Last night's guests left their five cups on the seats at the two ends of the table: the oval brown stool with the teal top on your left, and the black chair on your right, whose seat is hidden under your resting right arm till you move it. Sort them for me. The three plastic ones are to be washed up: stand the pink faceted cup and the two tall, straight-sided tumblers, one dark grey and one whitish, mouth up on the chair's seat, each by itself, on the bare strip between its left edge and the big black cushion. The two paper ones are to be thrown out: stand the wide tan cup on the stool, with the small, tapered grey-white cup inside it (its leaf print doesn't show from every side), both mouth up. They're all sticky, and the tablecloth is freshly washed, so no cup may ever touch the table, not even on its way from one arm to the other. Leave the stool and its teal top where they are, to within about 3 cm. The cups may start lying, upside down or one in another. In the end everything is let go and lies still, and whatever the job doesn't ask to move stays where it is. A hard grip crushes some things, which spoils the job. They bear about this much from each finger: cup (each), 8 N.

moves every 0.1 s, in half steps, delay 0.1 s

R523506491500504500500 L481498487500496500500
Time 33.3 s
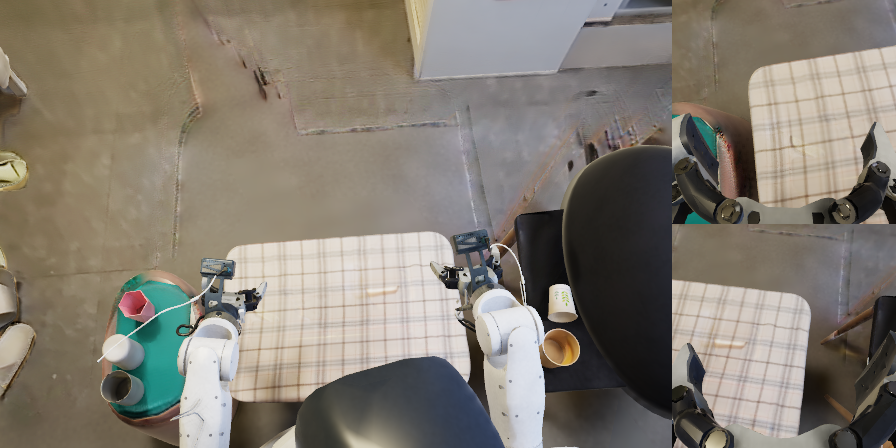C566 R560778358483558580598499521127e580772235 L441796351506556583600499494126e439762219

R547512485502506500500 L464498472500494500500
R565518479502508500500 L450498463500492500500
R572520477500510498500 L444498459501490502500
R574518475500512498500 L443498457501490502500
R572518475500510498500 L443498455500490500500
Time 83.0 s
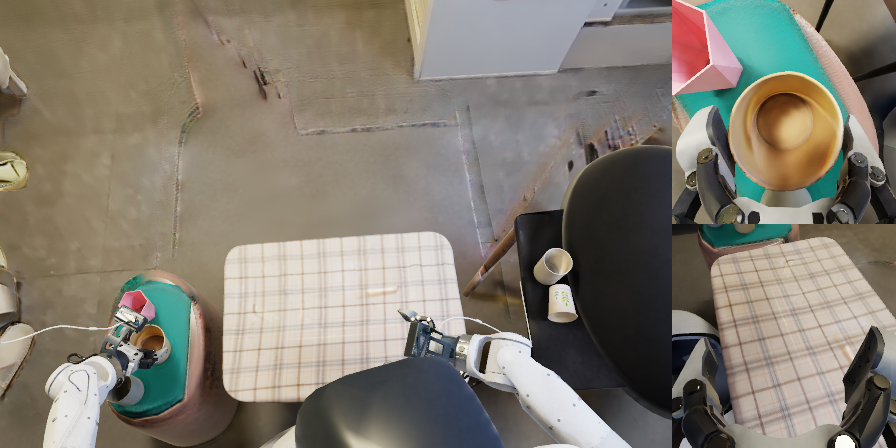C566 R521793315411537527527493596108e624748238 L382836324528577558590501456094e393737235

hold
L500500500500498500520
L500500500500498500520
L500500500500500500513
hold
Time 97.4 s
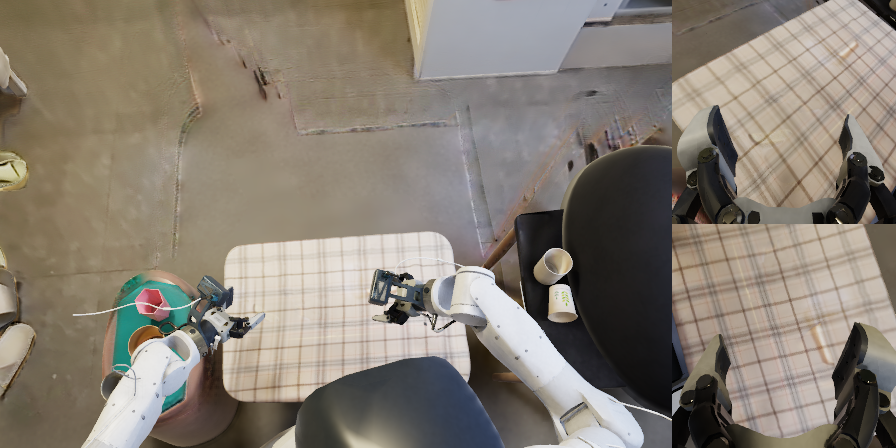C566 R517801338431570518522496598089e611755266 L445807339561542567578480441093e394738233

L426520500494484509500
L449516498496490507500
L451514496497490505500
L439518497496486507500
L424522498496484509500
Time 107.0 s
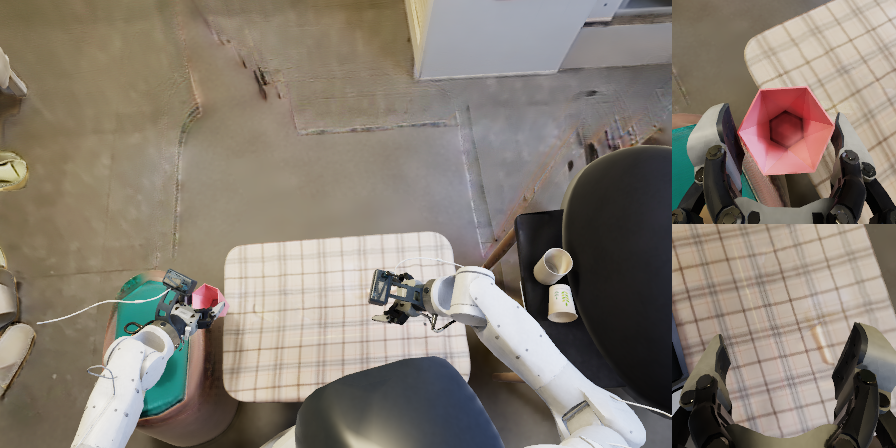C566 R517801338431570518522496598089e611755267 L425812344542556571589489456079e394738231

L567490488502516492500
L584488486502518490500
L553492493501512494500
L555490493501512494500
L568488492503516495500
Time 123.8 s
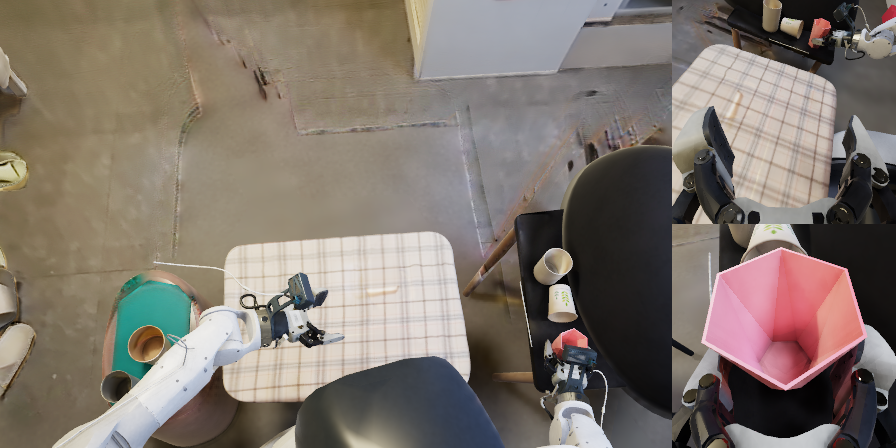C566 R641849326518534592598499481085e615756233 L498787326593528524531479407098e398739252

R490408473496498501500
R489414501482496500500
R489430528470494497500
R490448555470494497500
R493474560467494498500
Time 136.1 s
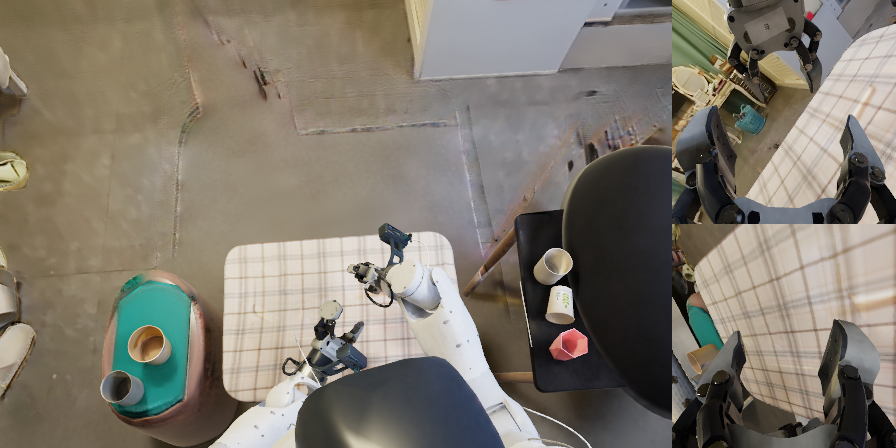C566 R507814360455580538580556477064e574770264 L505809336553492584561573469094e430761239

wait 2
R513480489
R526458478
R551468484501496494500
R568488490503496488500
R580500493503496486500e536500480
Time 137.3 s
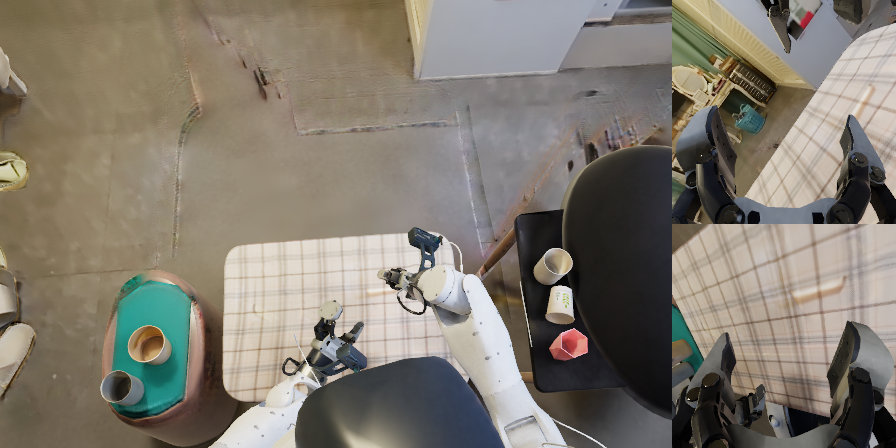C566 R531812355464585538588545483081e587769259 L505809336553492584561573469094e430761239

R552512498502498490500
R563516497503496486500
R577520497502496484500
R552512498502498490500
R552512498502498490500
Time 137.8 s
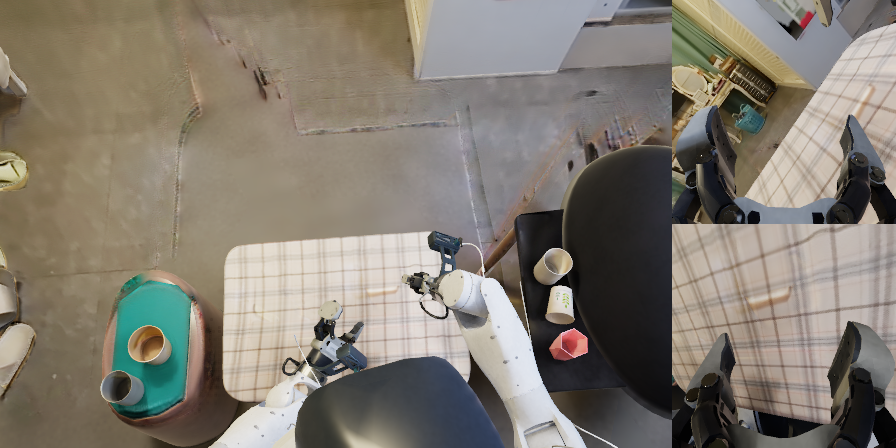C566 R545816354472588539592536486081e595767257 L505809336553492584561573469094e430761239

R563516497503496486500
R577518498502496484500
R552514498500496490500
R554516499502498490500
R565518497503496486500
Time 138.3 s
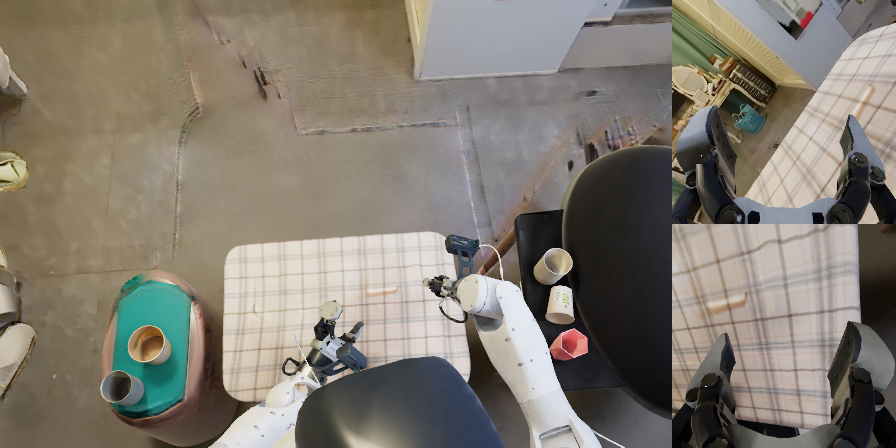C566 R558819354479589540596527491081e601765255 L505809336553492584561573469094e430761239

R577522497502496484500
R552514498500498490500
R554516497500498490500
R565518497503496486500
R579522497502496484500
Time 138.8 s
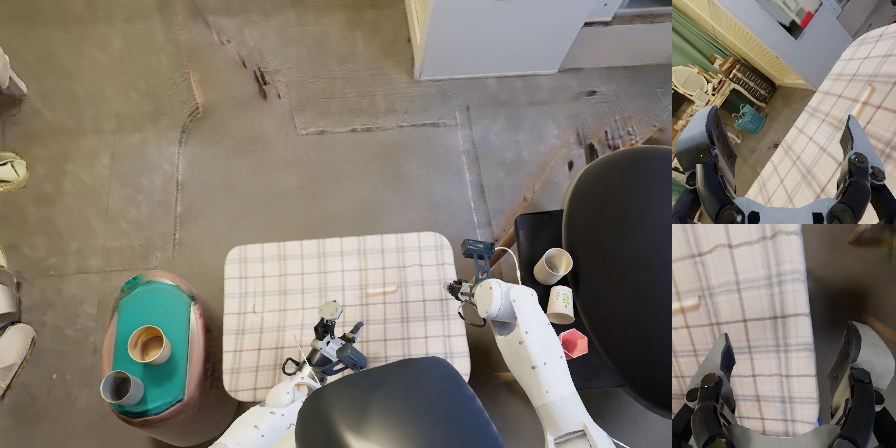C566 R574824353488590542599516494081e607762252 L505809336553492584561573469094e430761239

R552514497500496490500
R554514497501498488500
R565518497503496486500
R575522496502496484500
R554514497500498490500
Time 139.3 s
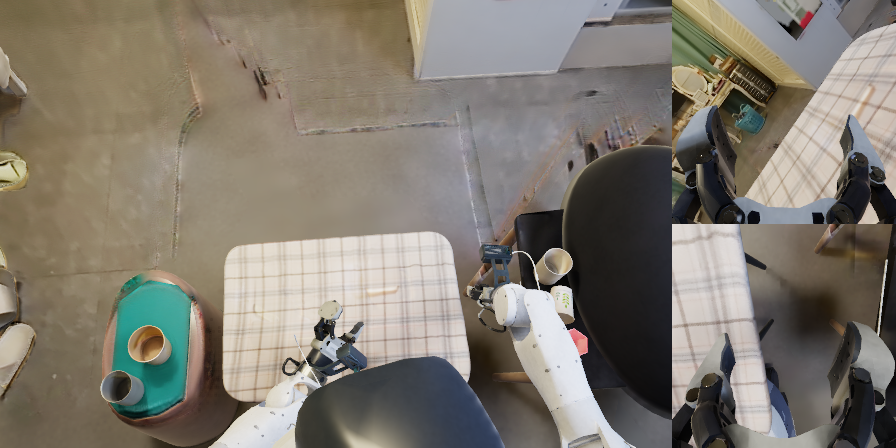C566 R589829353497590543600504498081e612759250 L505809336553492584561573469094e430761239

R552512497500498490500
R565516497503496486500
R577522497502496484500e511494490
R553516495500498490500e504498493
R552514497500498490500
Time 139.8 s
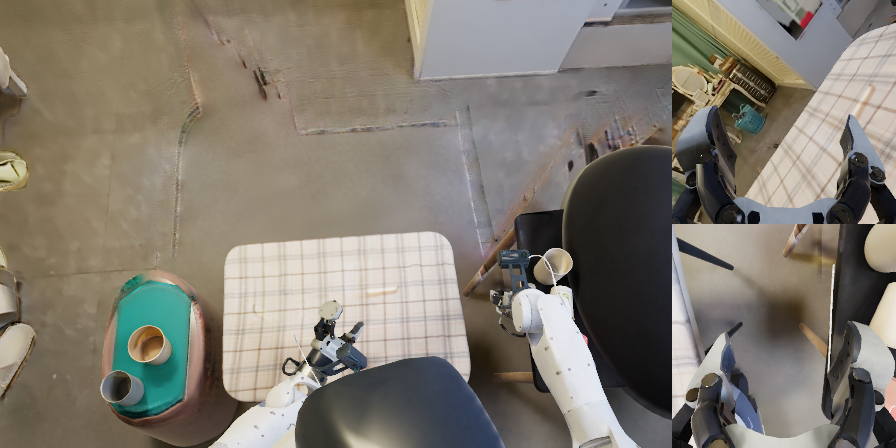C566 R604833352505589545600494501081e615757249 L505809336553492584561573469094e430761239

R563516497501496488500
R577520497502496484500
R552514497500498490500
R551514494500498490500
R563518497503496486500
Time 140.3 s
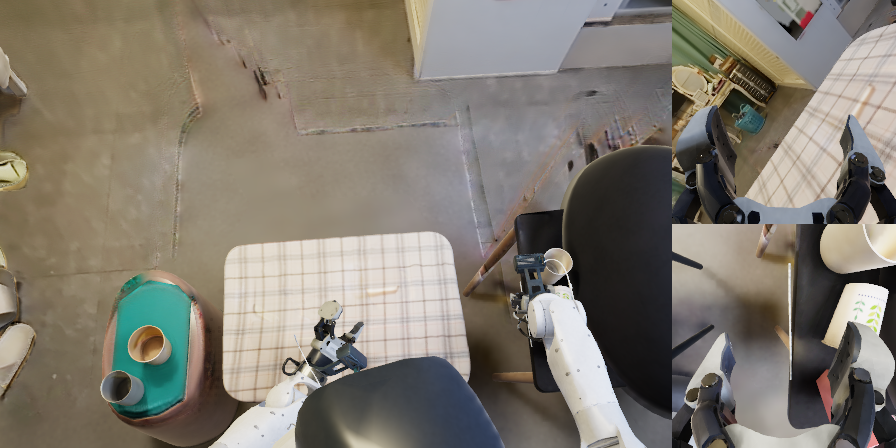C566 R617837353512587547599484504081e617755248 L505809336553492584561573469094e430761239

R572520493501496486500
R551516494500496490500
R544512497500498492500
R540510498500498492500
R539506499500498492500
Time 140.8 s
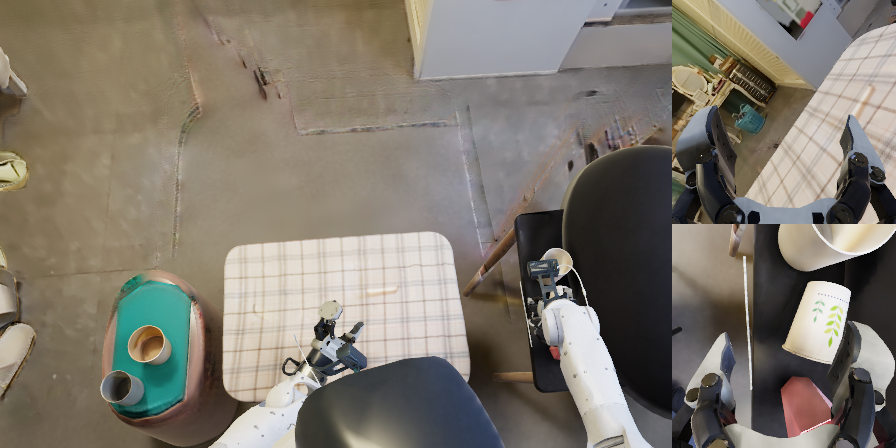C566 R631841351519585549596474507081e618754249 L505809336553492584561573469094e430761239

R531506501501498494500
R524504502501498494500
R520502501
R516500502
R518500502501498496500
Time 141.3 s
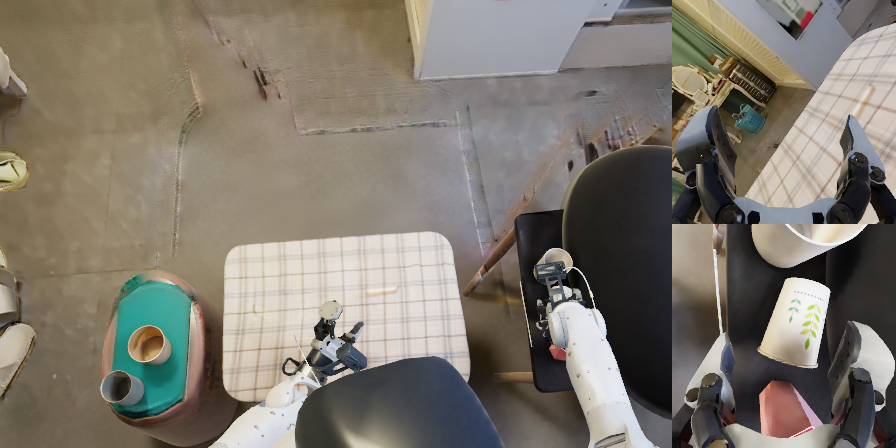C566 R636843351522584549595471508081e619753249 L505809336553492584561573469094e430761239

R516502502
R516502500501500496500
R512500501
R508498502
R503496503
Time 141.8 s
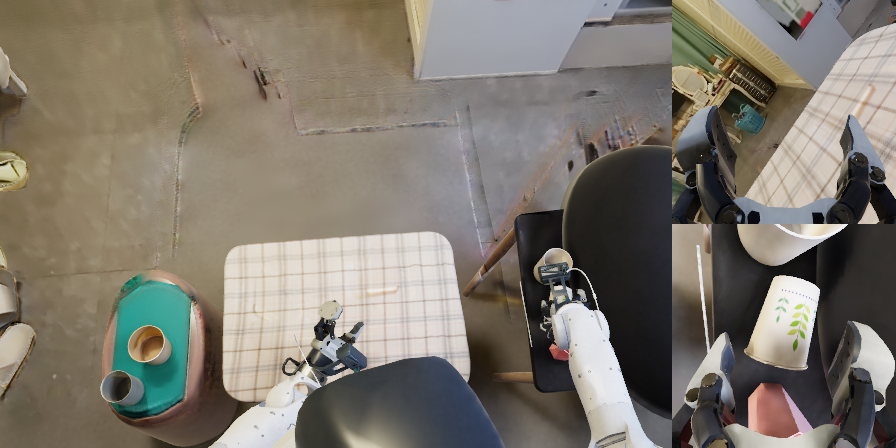C566 R639844351523583550595469508081e619753250 L505809336553492584561573469094e430761239

R501496502
R501496502
R501496502
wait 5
R503508503500506500500
R505514505500512498500
R506528510499518498500
R506540516498520500500
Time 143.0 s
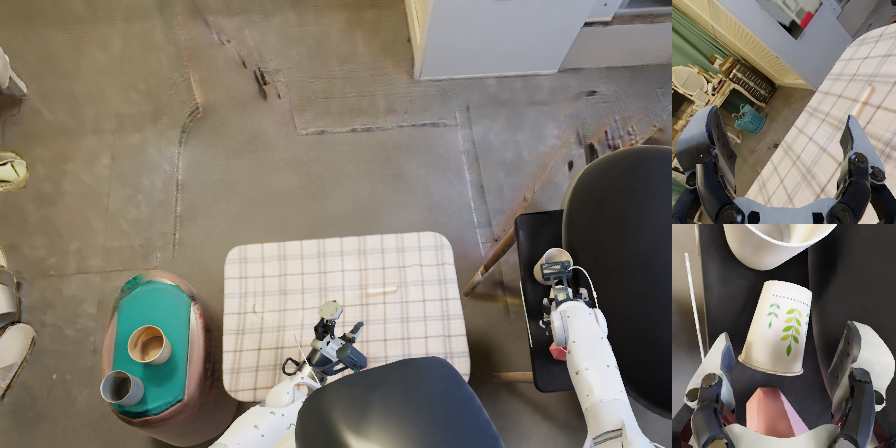C566 R641846353529583548594467501081e616755253 L505809336553492584561573469094e430761239

R508538518500514500500
R508532516
R508528510
R504522509
R502516507
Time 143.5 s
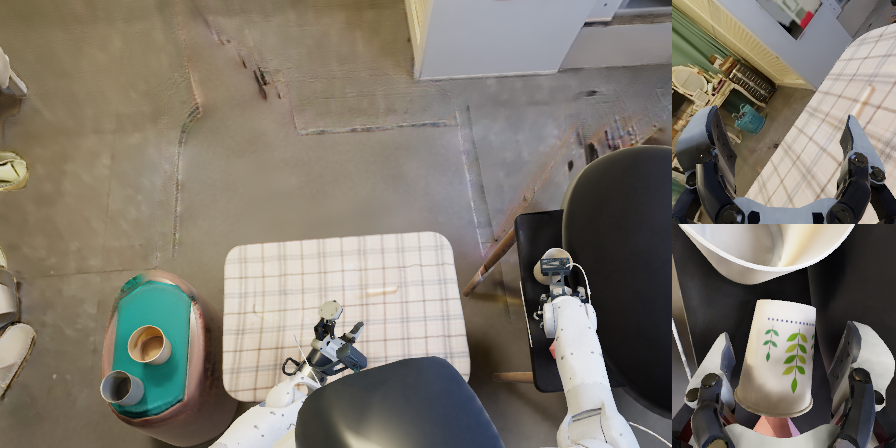C566 R643853357532582547594466495081e610758261 L505809336553492584561573469094e430761239

R501514504498500501495
R501516504498500501495
R501516504500500500495
R501516504500500500495
R500516502500500500495
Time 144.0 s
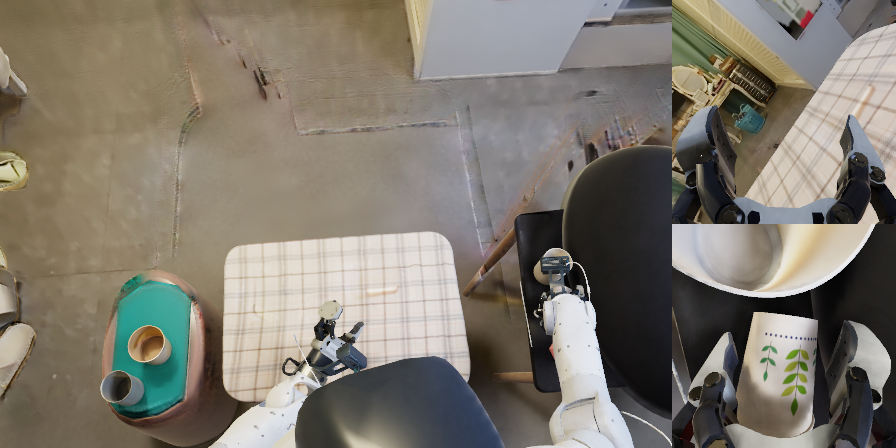C566 R645856358532583546594466495075e608758266 L505809336553492584561573469094e430761239

R498508501500500500495
R496506499498500501495
R496504499498500501495
R496504499500500500495
R497504497500500500495
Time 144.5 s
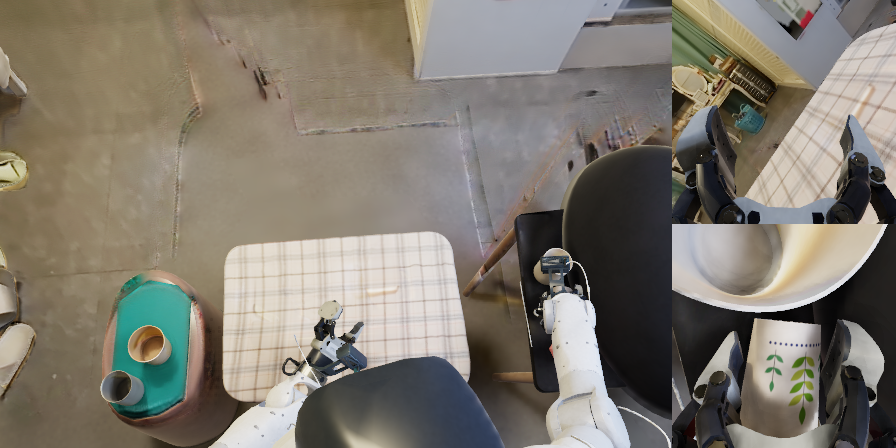C566 R645856359532583546594467495067e607758268 L505809336553492584561573469094e430761239

R497504497500498500495
R497504497500498500495
R497504497500500500495
R499504498
R498502500500500502508
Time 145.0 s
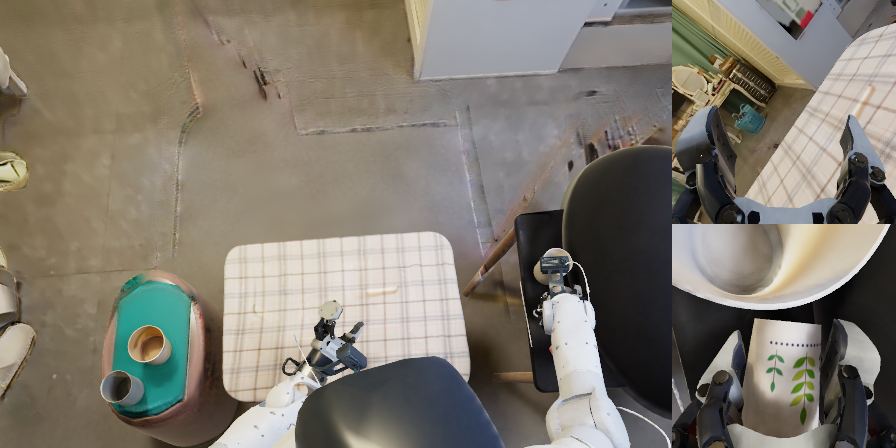C566 R645856359532582547594466495063e607758267 L505809336553492584561573469094e430761239

R496502499
hold
hold
R498484500
R498464500
R505436503
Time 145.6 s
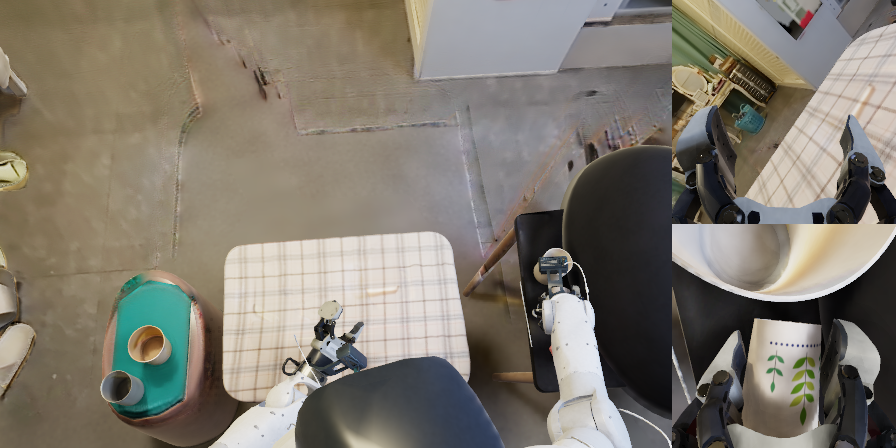C566 R643854358530584545595468496063e609757265 L505809336553492584561573469094e430761239

R509420504
R507418506
R507420506
R507450506
R507478504
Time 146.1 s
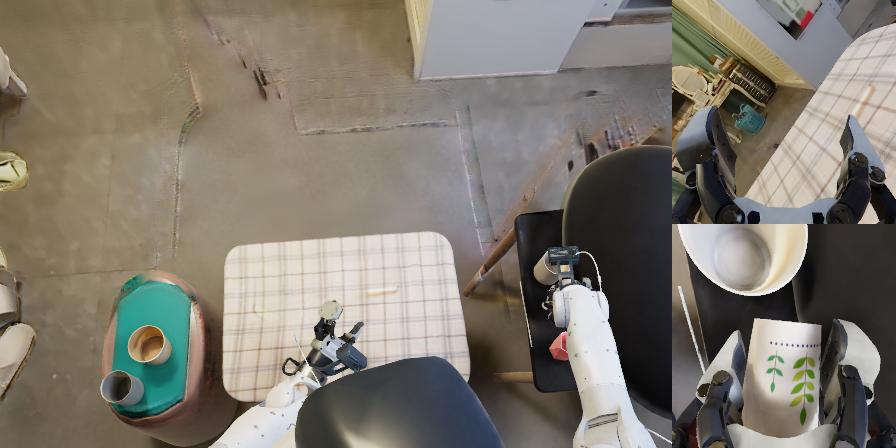C566 R644837359531583546594468496063e616754257 L505809336553492584561573469094e430761239

R504494499
R506494501
R507494504
R507494504
R508494502
R506496501
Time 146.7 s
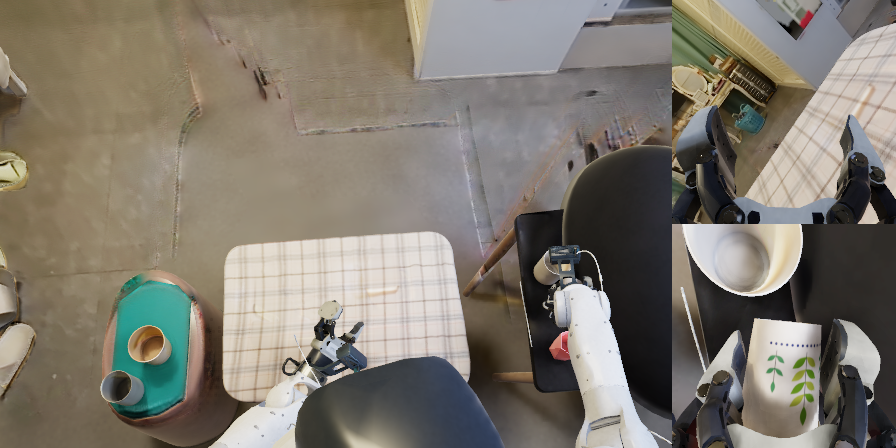C566 R644837358531583546594467495063e617754256 L505809336553492584561573469094e430761239

hold
hold
hold
R496474501
R492446500
R465450501499500506500
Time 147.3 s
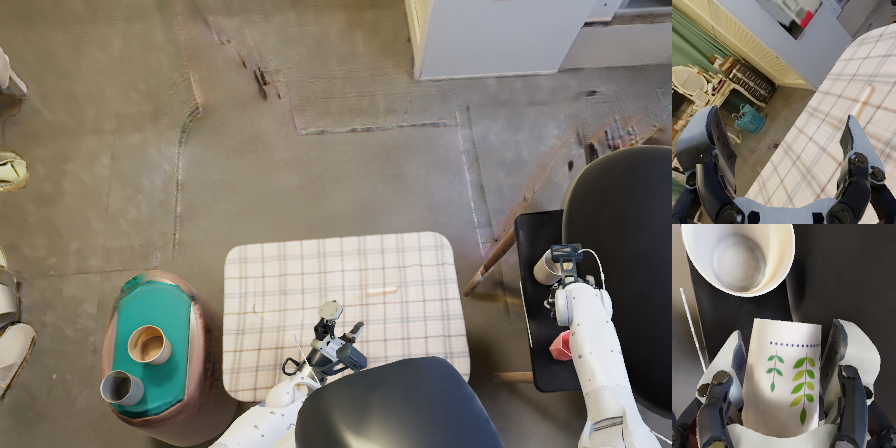C566 R644832359531583546594467495063e618753256 L505809336553492584561573469094e430761239

R438470501497502514500
R426480500496502516500
R448486502498500510500 Le509504490
R446492501498500510500 Le511504490
R433494498497502514500
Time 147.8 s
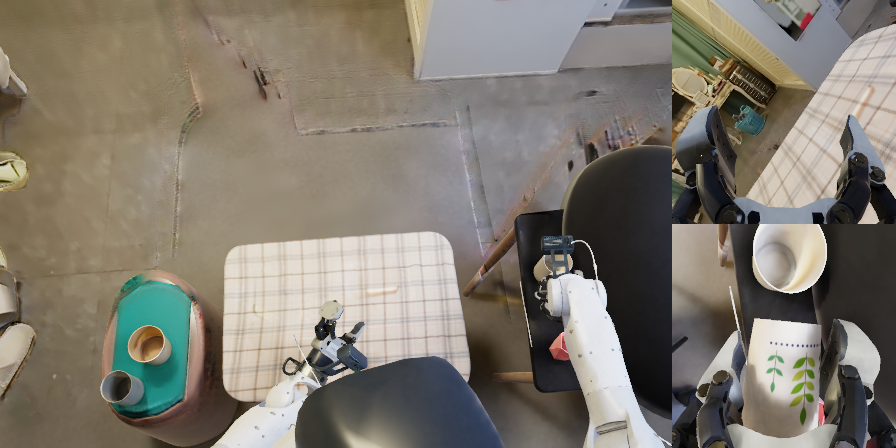C566 R630826358524587542597476494063e618753255 L505809336553492584561573469094e431762238

R419490501498502518500
R444492502497500512500
R446492503497500512500 L500490500
R432492502497502514500 L500482502
R419492501498502516500 L501476502
